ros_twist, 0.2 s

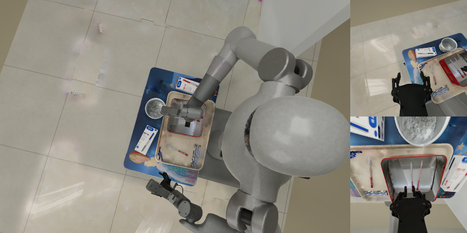R 229 -64 77, 0 2 -100, 10 -100 -2, 19. L 291 269 212, 62 -16 -77, -25 -97 0, 70. Camera 265 95 1348, 3 -12 -99, -96 -27 1

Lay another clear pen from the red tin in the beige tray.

right_twist: {linear: {x: -0.007, y: -0.024, z: -0.011}, angular: {x: 0.00, y: 0.01, z: 0.01}}
right_gripper: {position: 0.020}
left_twist: {linear: {x: 0.000, y: 0.000, z: 0.000}, angular: {x: 0.00, y: 0.00, z: 0.00}}
left_gripper: {position: 0.070}
